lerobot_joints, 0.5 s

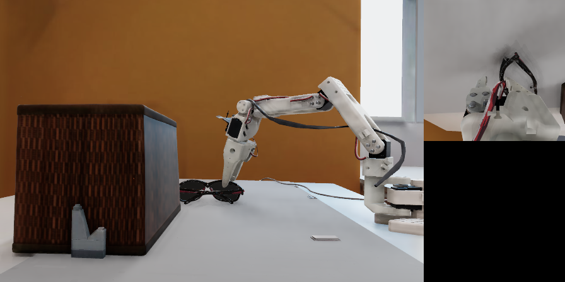R joints 33 37 -33 64 -72, 261 -178 44, 31 -22 -93, 32 94 -12, 26. Camera 233 565 112, 9 -100 1, -100 -8 2
{"j1.pos": 32.8, "j2.pos": 36.8, "j3.pos": -33.4, "j4.pos": 64.2, "j5.pos": -72.1, "grip.pos": 23}

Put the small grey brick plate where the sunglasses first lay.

{"j1.pos": 18.3, "j2.pos": 0.5, "j3.pos": 13.8, "j4.pos": 53.8, "j5.pos": -41.3, "grip.pos": 24}
